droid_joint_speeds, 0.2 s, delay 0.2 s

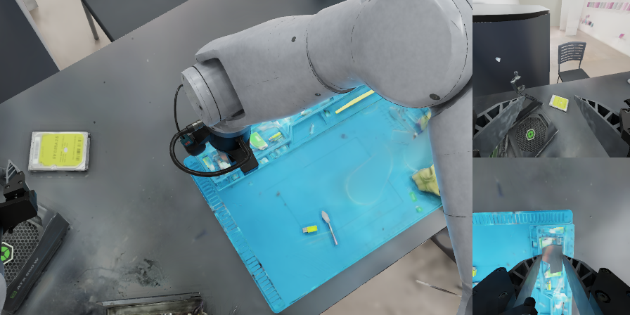R joints 21 -77 -65 -88 75 24 30, 416 -128 39, 0 0 -100, 100 0 0, 31. L joints 75 -35 -77 -134 -103 49 61, 458 193 274, 80 -13 -58, -15 -99 2, 83. Camera 137 16 958, 27 -15 -95, -49 -87 0

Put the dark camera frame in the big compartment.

[-0.15, -0.03, -0.01, 0.09, -0.01, -0.03, -0.07, 0.75, 0.00, 0.00, 0.00, 0.00, 0.00, 0.00, 0.00, 0.01]
